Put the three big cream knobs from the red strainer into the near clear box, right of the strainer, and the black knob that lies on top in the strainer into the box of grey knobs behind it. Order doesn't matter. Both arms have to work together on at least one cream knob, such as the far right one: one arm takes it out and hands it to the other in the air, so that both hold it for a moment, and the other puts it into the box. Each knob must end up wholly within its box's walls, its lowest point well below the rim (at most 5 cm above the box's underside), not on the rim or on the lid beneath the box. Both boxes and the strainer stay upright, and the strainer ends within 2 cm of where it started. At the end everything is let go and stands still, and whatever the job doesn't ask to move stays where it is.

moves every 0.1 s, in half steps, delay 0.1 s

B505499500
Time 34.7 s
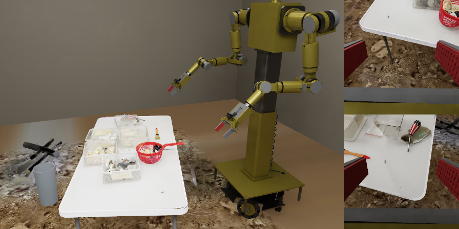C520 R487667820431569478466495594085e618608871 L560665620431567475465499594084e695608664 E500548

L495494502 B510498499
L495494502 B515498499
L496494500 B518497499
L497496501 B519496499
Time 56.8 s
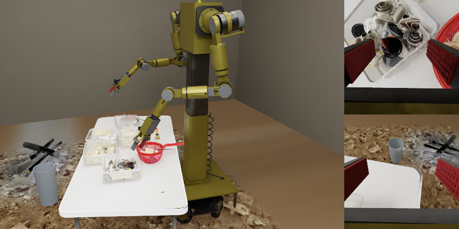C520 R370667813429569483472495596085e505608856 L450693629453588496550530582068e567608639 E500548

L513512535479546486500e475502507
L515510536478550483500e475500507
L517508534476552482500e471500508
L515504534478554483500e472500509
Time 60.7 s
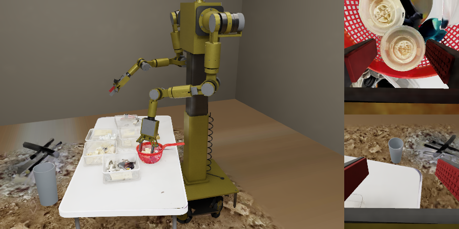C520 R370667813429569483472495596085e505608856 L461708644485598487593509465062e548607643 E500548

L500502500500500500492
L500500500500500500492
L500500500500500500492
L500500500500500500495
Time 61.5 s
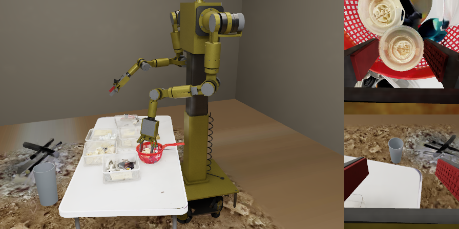C520 R370667813429569483472495596085e505608856 L461708644485598487593510465058e548607643 E500548

L500490500
L500488500
L500492500
hold
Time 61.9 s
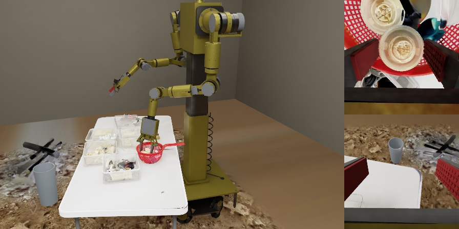C520 R370667813429569483472495596085e505608856 L461706644485598487593510465058e548607643 E500548

hold
hold
L497492512504492499500e491498503
L493470539516476496500e477496508
L488444569525462493500e461492511
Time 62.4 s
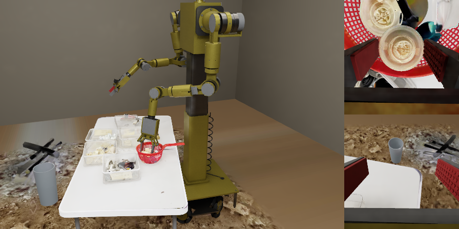C520 R370667813429569483472495596085e505608856 L462704647488599491596509474058e546606644 E500548

L484426589530456490500e452488515
L485424587528464490500e454488514
L489446559519478493500e470490510
L493478523507492498500e488496505
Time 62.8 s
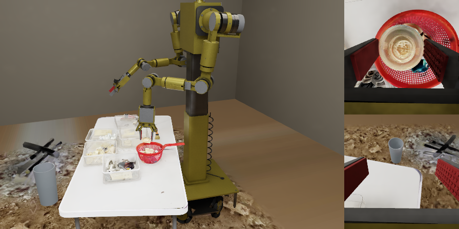C520 R370667813429569483472495596085e505608856 L459690664495600507600505501058e539604646 E500548

L497494503
hold
hold
hold
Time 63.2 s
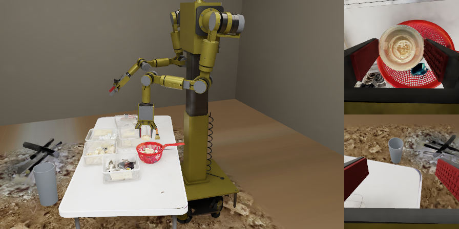C520 R370667813429569483472495596085e505608856 L459690664496600508600504502058e538604647 E500548

L500504508504498501500e501500498
L495510532513488500500e500500500
L491518560523476499500e499500502
L485520587532464497500e501500502
L481516607541454495500e501500502
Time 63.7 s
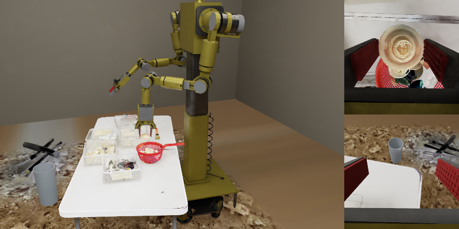C520 R370667813429569483472495596085e505608856 L457693678493597524598502521058e538604647 E500548

L476510616548446491500e504502501
L468502616552438486500e503500503
L460490609554432480500e503500503
L453482595555428477500e503500503
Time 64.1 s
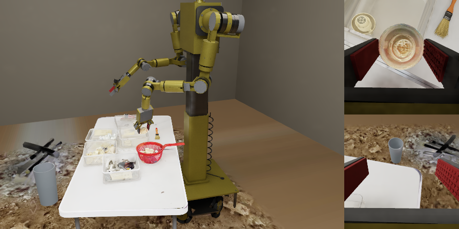C520 R370667813429569483472495596085e505608856 L449692703483582554577477560058e538604647 E500548

L446478576554430474500e503502503
L446476555550434473500e501500502
L446476534545440474500e504500501
L458486517536452477500e501500502
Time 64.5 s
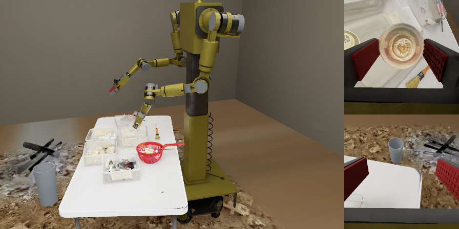C520 R370667813429569483472495596085e505608856 L436687716465563569532439572058e539604648 E500548

L467490507526464483500e501500502
L480494503515480490500e502500501
L494500500505494497500e500500500
hold
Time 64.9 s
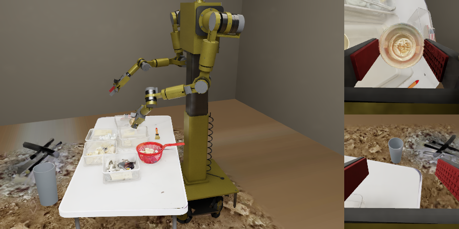C520 R370667813429569483472495596085e505608856 L432686717458558570514428568058e539604648 E500548

hold
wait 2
R495496496499500502500e498500499
R481486486502496509500e493500502
R467472470501492517500e489500503
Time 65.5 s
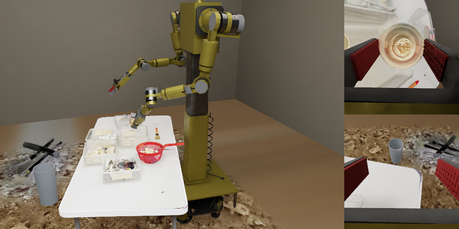C520 R369666812428567482472495596085e504608856 L432686717458558570514428568058e539604648 E500548

R456458450501488523500e482498503
R455448426502482528500e476498505
R461440399501474532500e471498506
R478440370502464534500e469496507
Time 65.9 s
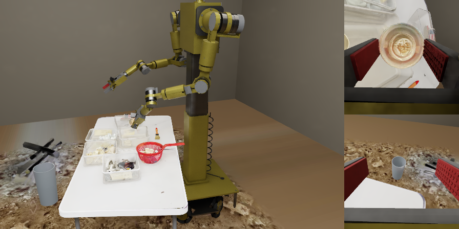C520 R359654796418550472461487591085e500607857 L432686717458558570514428568058e539604648 E500548

R503446349501458532500e467496507
R538460328500448527500e465494506
R574482320503440524500e465494506
R610508326504438516500e465492506
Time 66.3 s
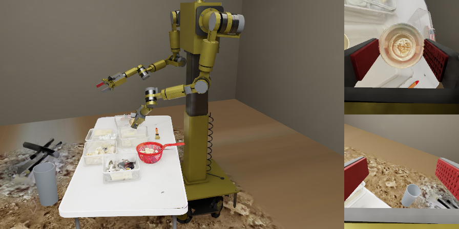C520 R367645759426532441433475570085e493606858 L432686717458558570514428568058e539604648 E500548

R645538340508434509500e464492508
R663560373510436501500e469492506
R671582409516440496500e472492504
R667590443517446492500e474492505
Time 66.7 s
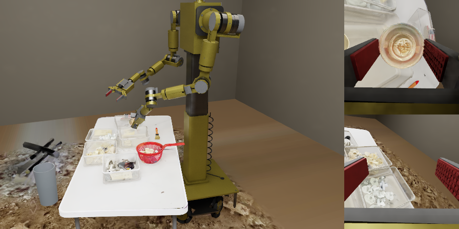C520 R402657730461536415409471529085e486605860 L432686717458558570514428568058e539604648 E500548

R652588472517452491500e478492504
R626578496517462491500e482494503
R592560506515474492500e487496502
R552536507507484496500e491496502
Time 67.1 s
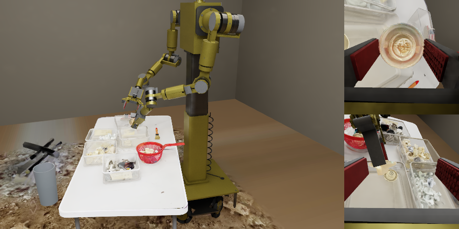C520 R431673727491549413403476497085e482603860 L432686717458558570514428568058e539604648 E500548

R516512503502494499500e496498501
hold
hold
hold
